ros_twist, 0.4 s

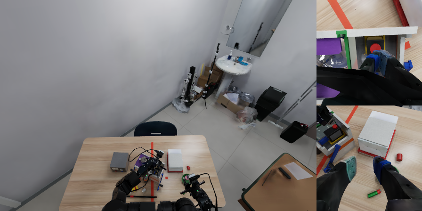R 209 -224 248, 80 30 -51, 35 -94 0, 22. L 346 -46 142, 32 -19 -93, -51 -86 0, 0. Camera -86 -20 1222, 70 -3 -71, -3 -100 2

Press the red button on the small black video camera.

right_twist: {linear: {x: 0.000, y: 0.000, z: 0.000}, angular: {x: 0.00, y: 0.00, z: 0.00}}
right_gripper: {position: 0.023}
left_twist: {linear: {x: 0.008, y: 0.007, z: -0.020}, angular: {x: -0.02, y: -0.03, z: -0.02}}
left_gripper: {position: 0.000}
